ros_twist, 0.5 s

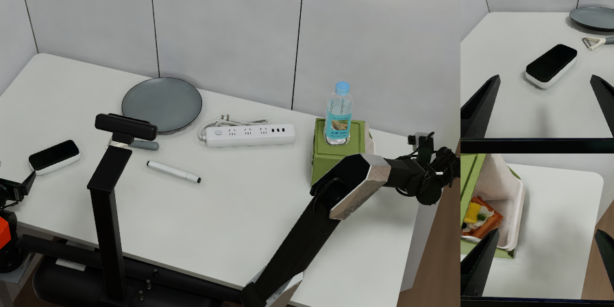R 425 -553 118, 81 34 -47, 30 -94 -17, 94. L 117 336 95, 99 4 -11, 4 -100 0, 94. Camera -853 -555 1437, 65 23 -73, 33 -94 0

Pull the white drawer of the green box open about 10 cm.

right_twist: {linear: {x: 0.077, y: 0.020, z: -0.016}, angular: {x: -0.02, y: 0.07, z: -0.09}}
right_gripper: {position: 0.094}
left_twist: {linear: {x: 0.000, y: 0.000, z: 0.000}, angular: {x: 0.00, y: 0.00, z: 0.00}}
left_gripper: {position: 0.094}
